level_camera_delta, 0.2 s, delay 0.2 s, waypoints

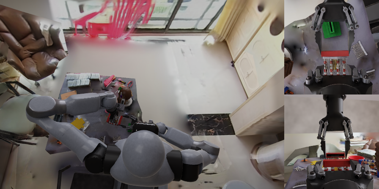R -147 1153 472, -97 -1 25, 25 0 97, 71. L -186 1150 481, 2 100 -1, -24 0 -97, 61. Camera 1291, 1 86 52, 100 -1 0

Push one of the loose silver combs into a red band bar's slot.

R500500500500500500483 L506500499500500500487
